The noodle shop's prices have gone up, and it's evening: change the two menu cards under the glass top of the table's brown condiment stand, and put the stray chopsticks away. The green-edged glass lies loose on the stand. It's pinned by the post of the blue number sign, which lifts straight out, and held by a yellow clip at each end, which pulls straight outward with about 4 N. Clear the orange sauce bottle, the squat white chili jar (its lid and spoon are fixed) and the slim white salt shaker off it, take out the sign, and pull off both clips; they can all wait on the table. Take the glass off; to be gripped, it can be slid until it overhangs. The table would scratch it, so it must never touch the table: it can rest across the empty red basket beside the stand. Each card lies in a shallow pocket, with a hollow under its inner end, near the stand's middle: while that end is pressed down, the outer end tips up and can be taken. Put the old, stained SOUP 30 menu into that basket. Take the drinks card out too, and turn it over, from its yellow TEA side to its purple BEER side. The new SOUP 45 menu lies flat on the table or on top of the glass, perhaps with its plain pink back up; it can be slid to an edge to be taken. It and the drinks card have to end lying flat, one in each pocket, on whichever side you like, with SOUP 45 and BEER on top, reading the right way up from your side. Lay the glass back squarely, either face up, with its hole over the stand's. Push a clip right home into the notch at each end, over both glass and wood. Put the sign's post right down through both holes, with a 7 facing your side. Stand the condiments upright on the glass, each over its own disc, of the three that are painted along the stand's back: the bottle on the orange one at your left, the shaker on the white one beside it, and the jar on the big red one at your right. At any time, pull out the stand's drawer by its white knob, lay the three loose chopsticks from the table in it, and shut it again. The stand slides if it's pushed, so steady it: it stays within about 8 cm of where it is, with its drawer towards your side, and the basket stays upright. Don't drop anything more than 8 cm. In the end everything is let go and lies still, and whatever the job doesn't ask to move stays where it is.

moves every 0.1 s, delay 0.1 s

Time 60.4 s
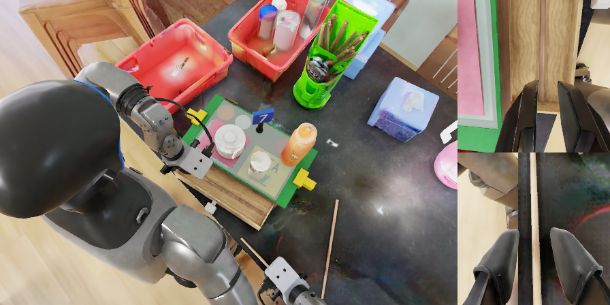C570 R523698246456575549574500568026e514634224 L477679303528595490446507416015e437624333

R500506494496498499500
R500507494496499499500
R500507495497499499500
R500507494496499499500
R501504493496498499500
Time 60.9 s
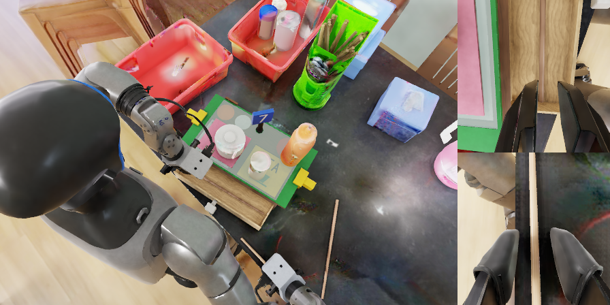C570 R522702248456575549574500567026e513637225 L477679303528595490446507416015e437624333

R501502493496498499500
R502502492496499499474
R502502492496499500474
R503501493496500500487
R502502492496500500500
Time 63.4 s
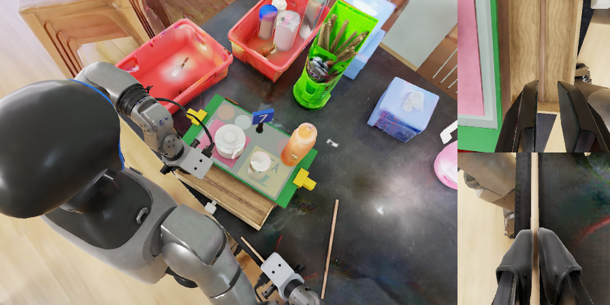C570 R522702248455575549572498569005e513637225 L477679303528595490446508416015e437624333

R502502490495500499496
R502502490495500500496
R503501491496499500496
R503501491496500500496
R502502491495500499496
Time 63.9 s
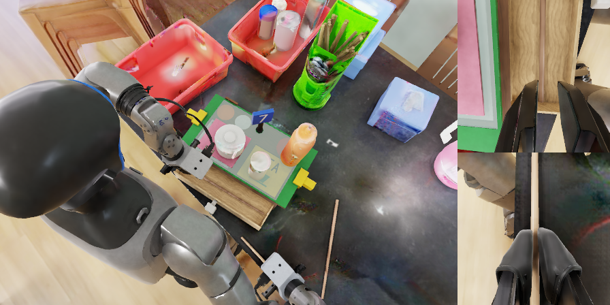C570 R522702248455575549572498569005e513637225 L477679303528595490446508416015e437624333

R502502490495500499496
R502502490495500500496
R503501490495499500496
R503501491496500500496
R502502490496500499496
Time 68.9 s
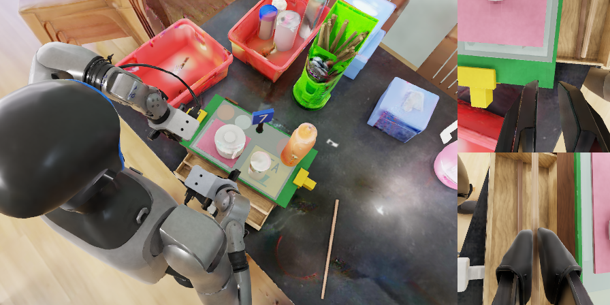C570 R487682299464576554551468580005e501650229 L471670322531595492450509414015e421614336

R505500500500500497496
R505500500500500496496
R505500500500500497496
R505500499500500497496
R504499499500500497496
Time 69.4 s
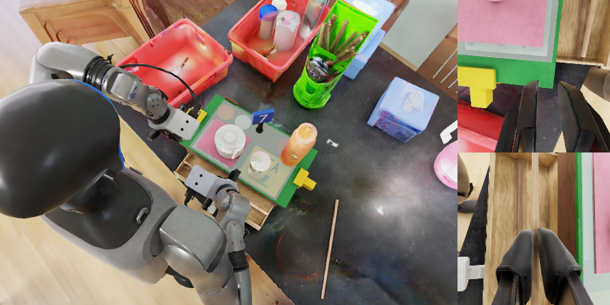C570 R487683299464576554550468580005e501650229 L471670322531595492450509414015e421614336

R505499500500500497496
R504499500500500497496
R504499499500499497496
R504499500500499497496
R504499500501499497496
R508506499501500496496
R513513498501500494496
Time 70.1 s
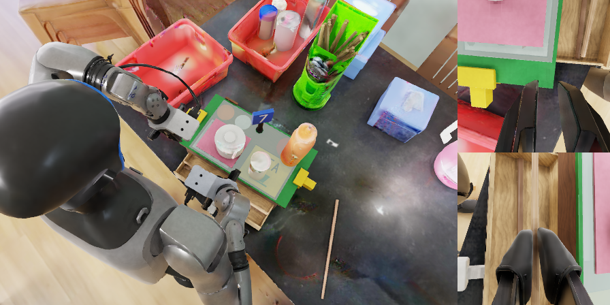C570 R487683299464576554550467580005e501650229 L471670322531595492450509414015e421614336

R510517499500500495496
R503517501501499497496
R497513503501499500496
R495509504502499501496
R497506503504499503496
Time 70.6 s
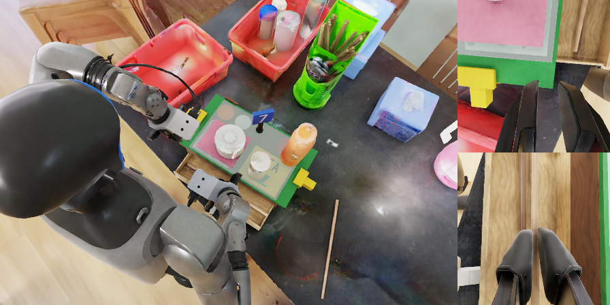C570 R488689300466576555551466579005e501650229 L471670322531595492450509414015e421614336

R500505501505499505496
R502503500504499504514
R504501500502499501510
R504499499501499499506
R504499499
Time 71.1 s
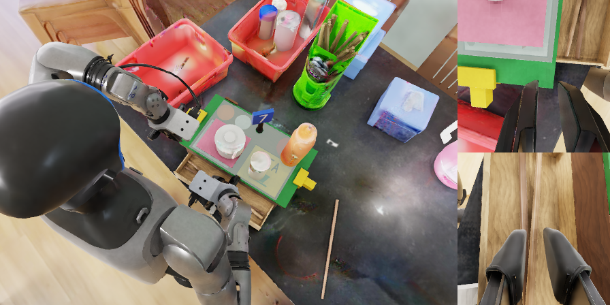C570 R487691301461571559553465577015e500650228 L471670322531595492450509414015e421614336

R504499499
R504500499
R506489495
R508478492
R510469490
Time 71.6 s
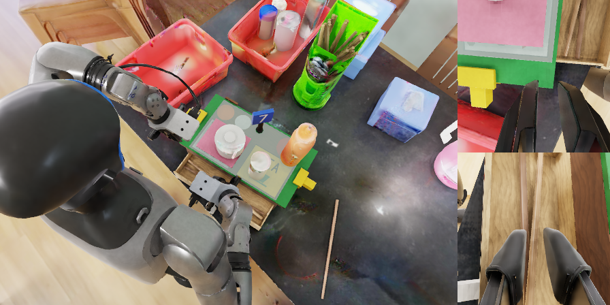C570 R488690300461571559553465577015e501649228 L471670322531595492450509414015e421614336

R511467491
R508478494
R506489498
R504497499
R503498499
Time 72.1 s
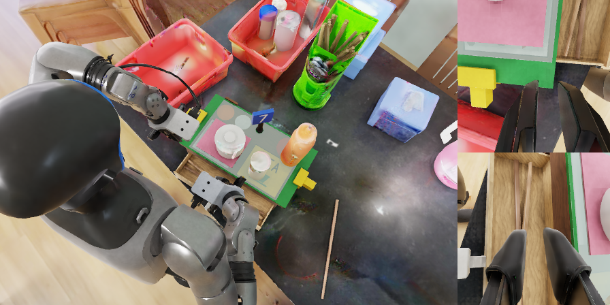C570 R490681297460570559553465577015e502646224 L471670322531595492450509414015e421614336

R503499499499499497500
R503499499499499497500
R503499498500499497500
R503499498500499497500
R504499499500499497500
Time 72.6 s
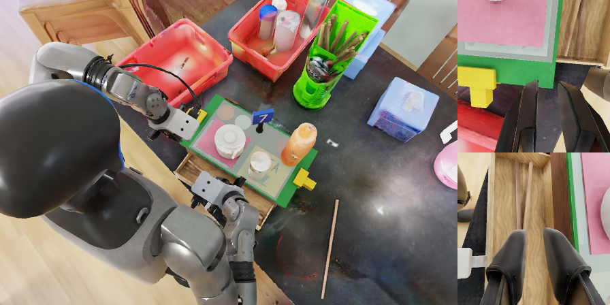C570 R490681297460570559554466577015e502645224 L471670322531595492450509414015e421614336

R504499500500499497500
R504499500500499497500
R504499499500499497500
R504499499500499497500
R504499499500499497500
R504499499500499497500
R503499499500499497500
R513498491500503498500
R523497482499508498500
R531495475499512499500
R535494474500514499500
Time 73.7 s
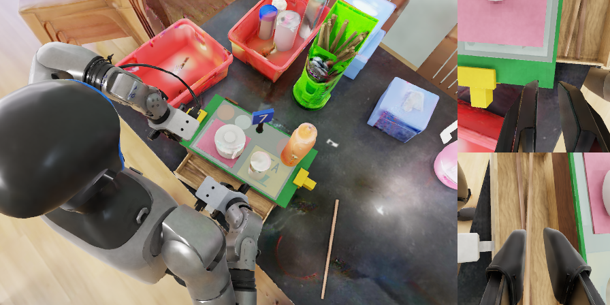C570 R493681292464571560559467574015e500642220 L471670322531595492450509414015e421614336

R530494479501512499500
R530493479501512499500
R531493476500513499500
R531494474499513499500
R532494473499513499505
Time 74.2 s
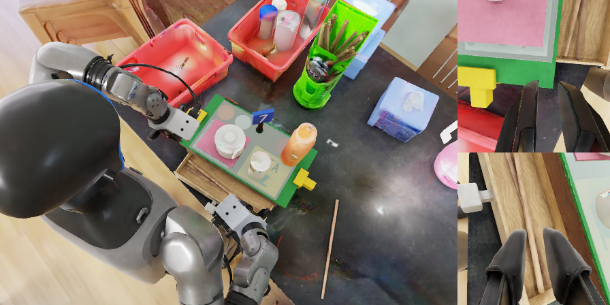C570 R505679281476571567575470559015e494633213 L471670322531595492450509414015e421614336

R532494471499514500505
R530495472498514500500
R530495472498514500500
R531496469498515500500
R528497472498513500500
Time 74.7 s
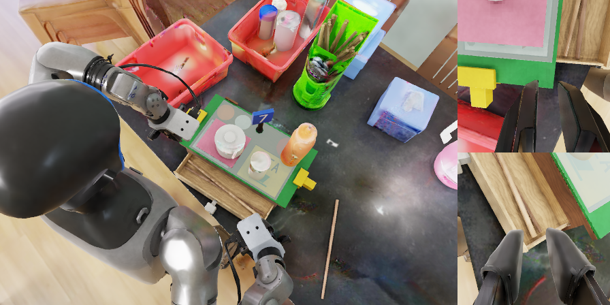C570 R517677270490570570587473540019e489628210 L471670322531595492450509414015e421614336

R529498471497514500500
R531499469497515500500
R527499472497514500500
R529500473497514501506
R532502472496516501506e507496500
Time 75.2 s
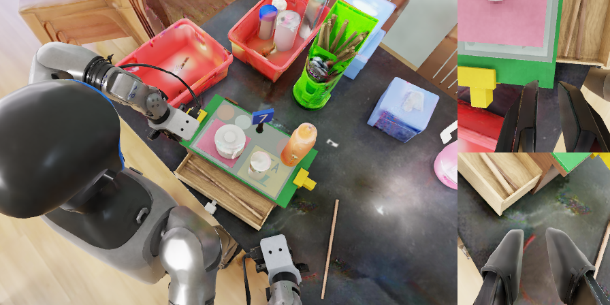C570 R528678260503571571595476519020e487627210 L471670322531595492450509414015e421614336

R529502475496514501500
R531505478496515500500
R536508478497516501500
R532507480497514500500
R533510481496514501500
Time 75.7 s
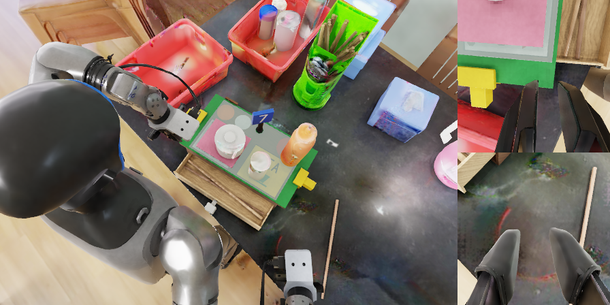C570 R539681252516572567598481497024e491628211 L471670322531595492450509414015e421614336

R533512485496513501500
R534513486496513501500
R524510486496510500500
R520508489497508500500
R518506492497506499500
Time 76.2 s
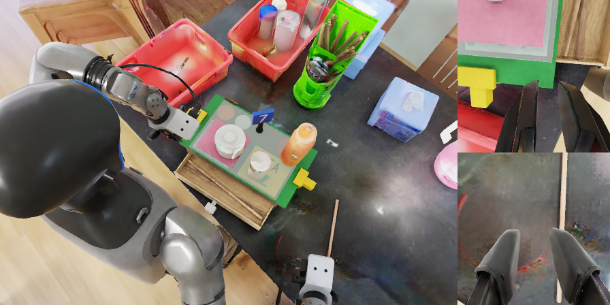C570 R550688248525574563597484480024e497633214 L471670322531595492450509414015e421614336

R518505493497505499500
R515504493497504499500
R513502493497503499500
R512501493496502499500
R513501493496502498500
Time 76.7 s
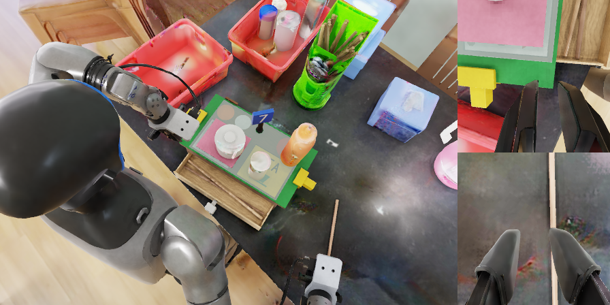C570 R554691248528574561595486473024e500636216 L471670322531595492450509414015e421614336

R513501494497502498500
R512501494497502498500
R509498494497500498500
R507496494497499498500
R506495495497499498500
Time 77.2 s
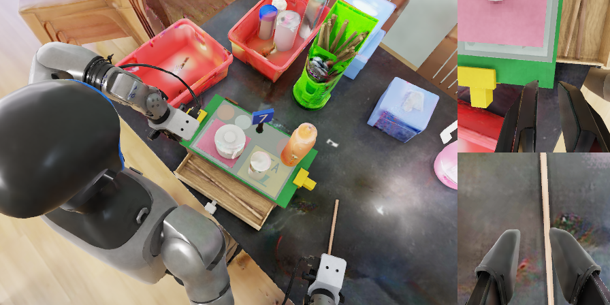C570 R557693248530575559594487469024e502638218 L471670322531595492450509414015e421614336

R506495496497499498500
R506495496497499498500
R506494496497499497500
R506494496498498497500
R506494496498498497500
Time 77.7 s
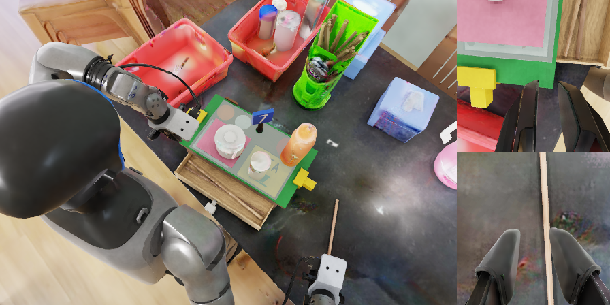C570 R557694247530575559594487469024e502638218 L471670322531595492450509414015e421614336

R506495495497499498500
R506494496497499498500
R505494496497499498500
R506494496498499498500
R506494495498499497500
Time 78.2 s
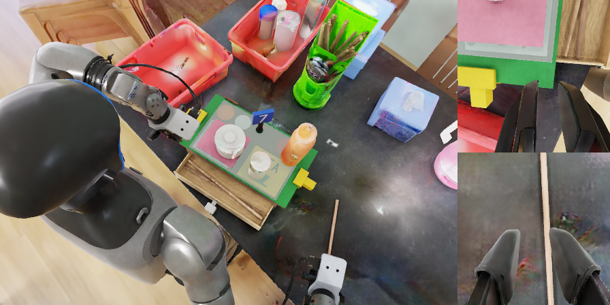C570 R557694248530575559594487469024e502638218 L471670322531595492450509414015e421614336

R506495495497499498500
R506494496497498497500
R506495495497499498500
R505494496498499497500
R505494496498499497500
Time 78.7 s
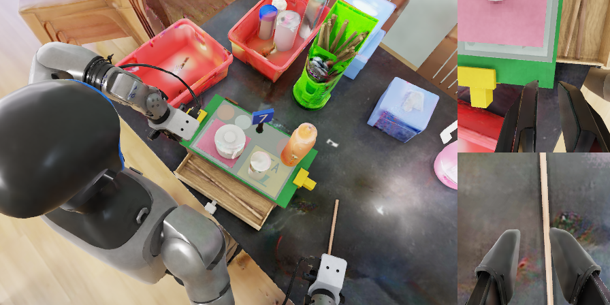C570 R557694247530575559594487469024e502638218 L471670322531595492450509414015e421614336

R511501500497498497500
R516507502497498497500
R514507499496498497500
R512507497496498498500
R511506498496498498500
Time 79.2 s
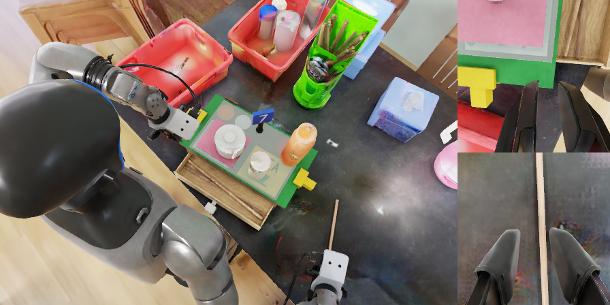C570 R560697250530575559594486470024e505640221 L471670322531595492450509414015e421614336

R511505499496498497500
R508505497496498498500
R508503498497498498500
R507503498497499498500
R506503497497499498500
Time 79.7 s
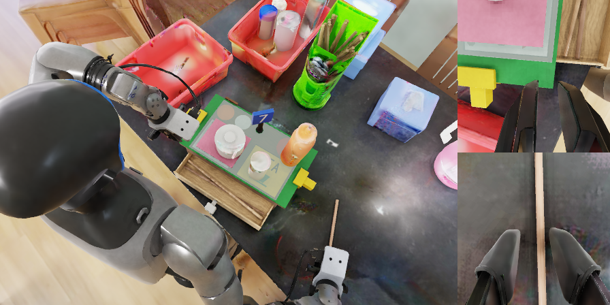C570 R562701252530575559595485471024e508642225 L471670322531595492450509414015e421614336

R507502498498499498500
R506505497497499499500
R503505495496499500500
R501505493496500500500
R499504492496500501500
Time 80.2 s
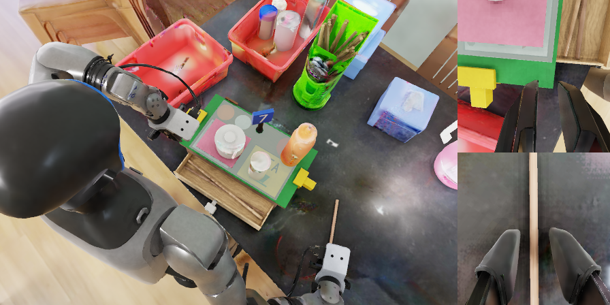C570 R564701254531573560595482472024e509644227 L471670322531595492450509414015e421614336

R500503492496500501475
R499504492496500501475
R501503491496501501488
R500502491496501501495
R500503491496501501495
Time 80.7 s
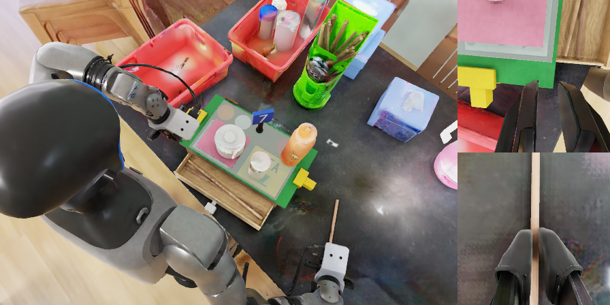C570 R563702254531573561595482473006e510644227 L471670322531595492450509414015e421614336

R500503491496501501495
R500503491496501501495
R500503491496501501495
R500503491496501501495
R500503491496501501495
R500503491496501501495
R500503491496501501495
R500503491496501501495
R500503490496501501495
R500503491496501501495
R500503491496501501495
R500503491496501501495
R500503491496501501495
R500503491496501501495
R500489490496501501495
R499476490496500501495
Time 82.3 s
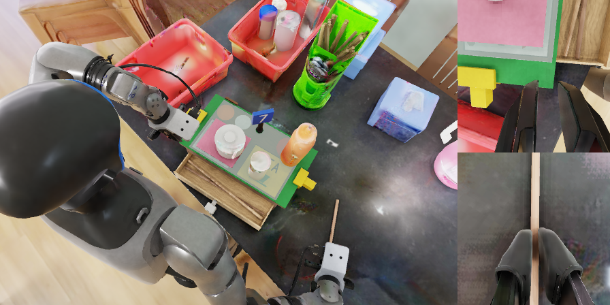C570 R563702254531574560595482473006e509643226 L471670322531595492450509414015e421614336

R490459491498496500495
R487446498501491497495
R479440501503486494495
R473441501503483494495
R467443503503480492495
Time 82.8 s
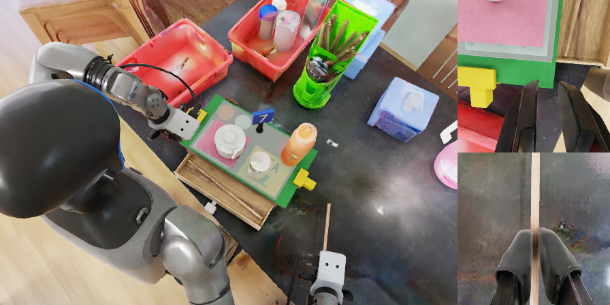C570 R554687248524577560597484482006e501633215 L471670322531595492450509414015e421614336

R465446505503478491495
R465456507503477492495
R467465508502478492495
R476477506500483493495
R475484508499483493495
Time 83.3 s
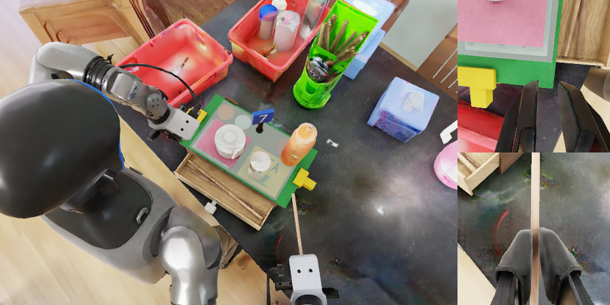C570 R537670251511571569597477508006e489622209 L471670322531595492450509414015e421614336

R471489509498480493495
R478493505497484494495
R477499508496484494495
R473503512496482494495
R478503509496485495495
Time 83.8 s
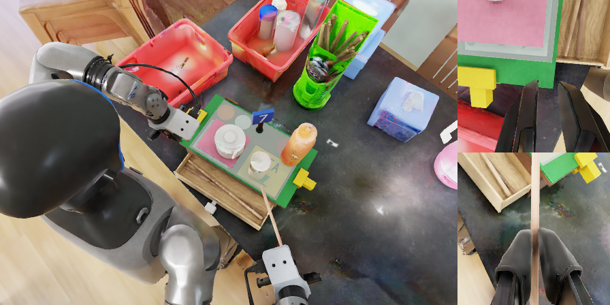C570 R526666257499569572591471529006e485621208 L471670322531595492450509414015e421614336

R478507511496485495495
R477510515496484495495
R479510515496485495495
R480511517496485495495
R479514520495484495495
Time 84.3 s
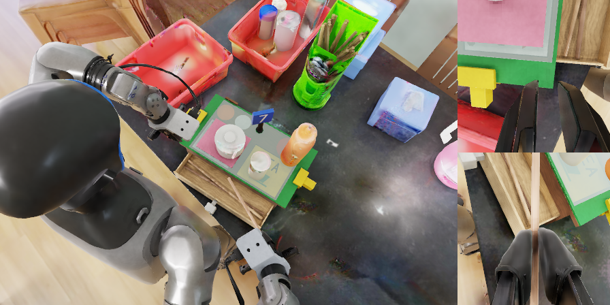C570 R516669265487570570581467547006e484623209 L471670322531595492450509414015e421614336

R480514520495484495495
R480515522495485495495
R481516524495485495495
R481516526495485495495
R484514523495487496495
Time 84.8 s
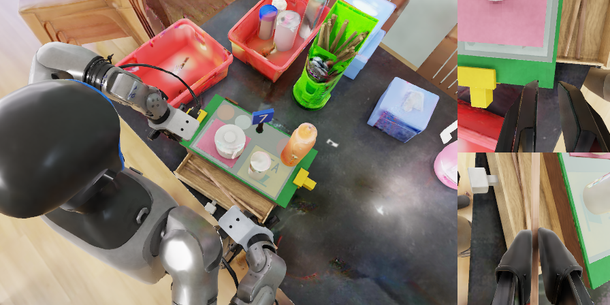C570 R506674278475571566567464565006e490631212 L471670322531595492450509414015e421614336

R486512520495489496495e524515513
R489511516495491497495e521513513
R492509513495492497495
R496506508496495497495
R498505505497495496495
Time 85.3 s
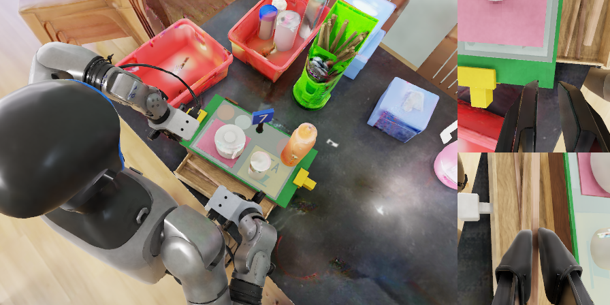C570 R500678288467573559557465575006e499639217 L471670322531595492450509414015e421614336

R498504504498496496495
R499504505498496496495
R500504504497496497495
R500503504498496497495
R501503504498497496495
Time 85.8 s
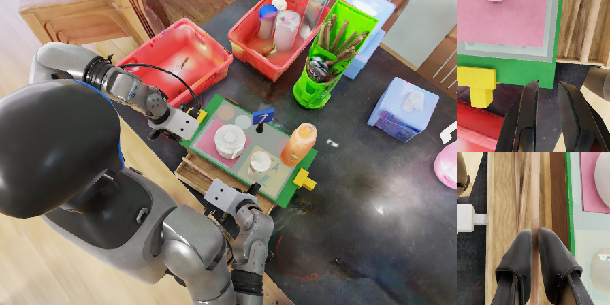C570 R498679292464574557553466578006e502642221 L471670322531595492450509414015e421614336

R502503503498497496495
R503502501498498496495
R503502499498498497495
R505502498498499497495
R505501498499499497495
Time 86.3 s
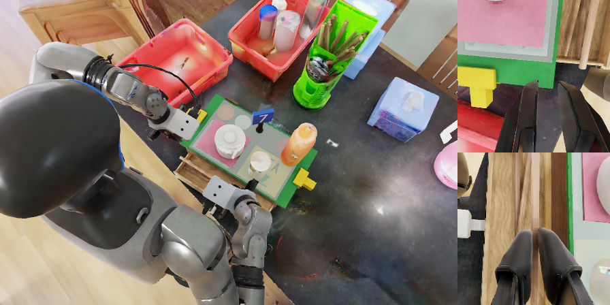C570 R497680293463575555551467579006e503643223 L471670322531595492450509414015e421614336

R505501498499499496495
R505500499499499496495
R505500499499499496495
R505500498499499496495
R504500498499499496495
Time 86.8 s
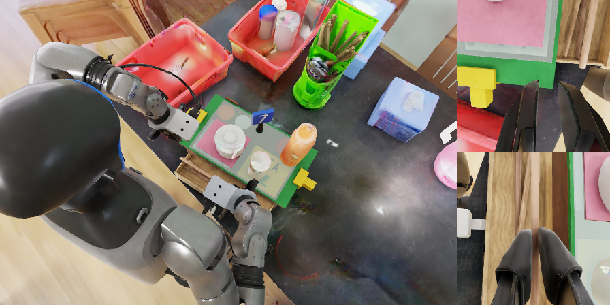C570 R497680293463575555551467580006e503643223 L471670322531595492450509414015e421614336

R505499499500499496495
R505499499500499496495
R505500499500499497495
R505500499500499497495
R505500498499500496495
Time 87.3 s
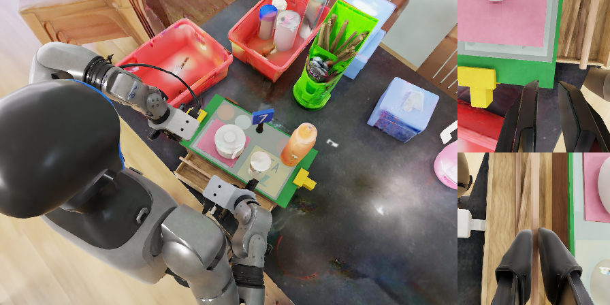C570 R497680293463575555551467580006e503643223 L471670322531595492450509414015e421614336

R505499498499500496495
R505499499499500496495
R505500498499499497495
R504500498499499497495
R504500499500499497495
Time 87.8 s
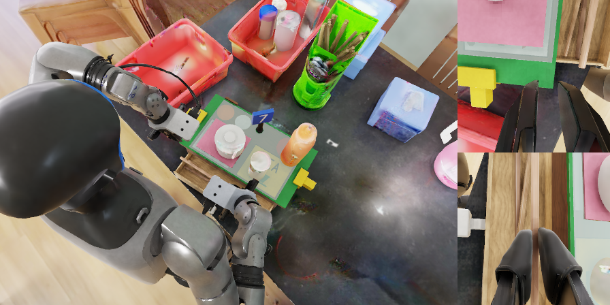C570 R497680293463575555551467579006e503643223 L471670322531595492450509414015e421614336

R505500499500499496495
R512506495499499495495
R519511492499498495495
R517518493499498495495
R511519496500499497495
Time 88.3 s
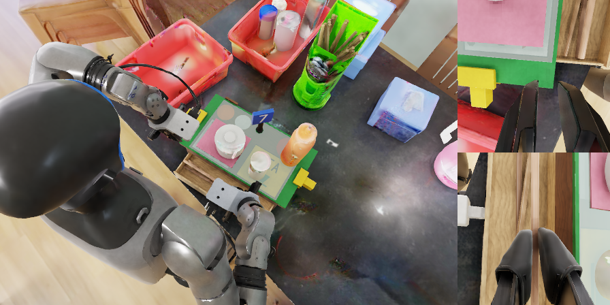C570 R500683292464576554550466580006e503643222 L471670322531595492450509414015e421614336

R502517500500499498495
R497513503501499499495
R498512502503499502495
R502513500504499505495
R504509498503498503514
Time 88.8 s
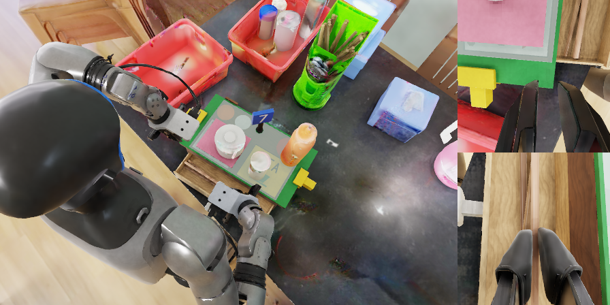C570 R499690293462573557551466579006e503644223 L471670322531595492450509414015e421614336

R503503499502498501509
R502499499501498499505
R503499499
R503499499
R504500498
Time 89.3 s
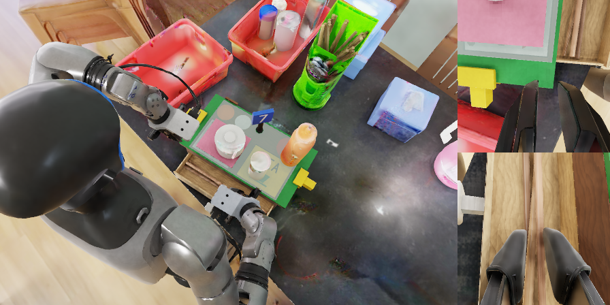C570 R499691293459570559552466578014e503644224 L471670322531595492450509414015e421614336

R507489495499499497500
R509478491499499497500
R511470490
R512468491
R510478495
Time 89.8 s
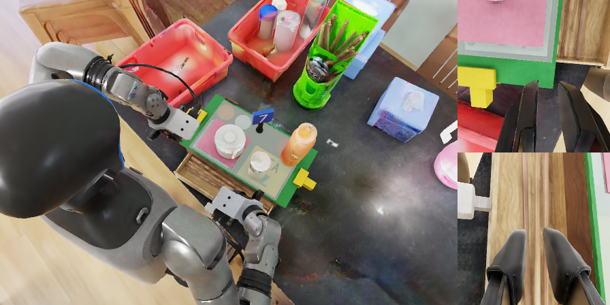C570 R500685290459570558552466578014e503641221 L471670322531595492450509414015e421614336

R507488497
R505496499
R504499498
R504499498
R504499498
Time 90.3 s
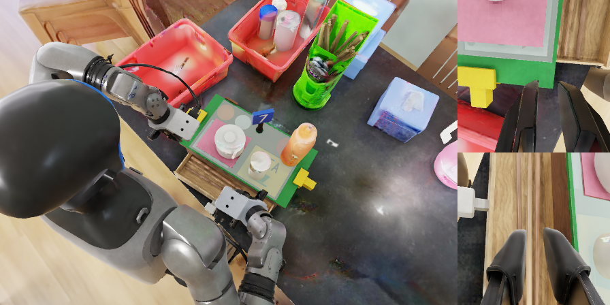C570 R502680289459569559552465578014e504639219 L471670322531595492450509414015e421614336

R504499498
R504499498
R504499498
R503500498
R503500498
R503500499
R503500499
R502500499
R502500499
R502500499
R502500499
R502500499
R503501499
R503501499
R502501499
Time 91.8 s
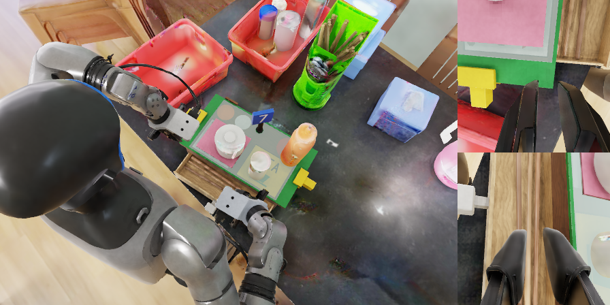C570 R502680289459570558551465578014e504638219 L471670322531595492450509414015e421614336

hold
R505496485496502502500
R508491471492505505500
R506490476494504506500
R505488477495505506495
R505489471493507508495
R505491470492508508500
